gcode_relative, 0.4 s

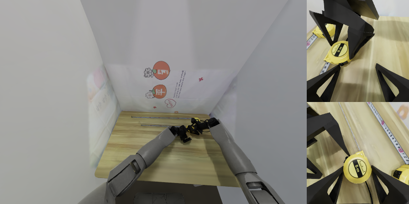R 599 -299 28, 24 52 -82, 90 -43 -1, 69. L 548 -254 19, 16 -80 -58, -98 -17 -3, 89. Base. Camera 158 61 800, 72 0 -69, 0 -100 0

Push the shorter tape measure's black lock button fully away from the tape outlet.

T1 G91 G1 X0.1 Y1.4 Z-1.2 A-0.1 B0.0 C0.4 S27.9
T2 G91 G1 X-8.1 Y4.8 Z17.3 A-0.9 B0.2 C-2.1 S89.1
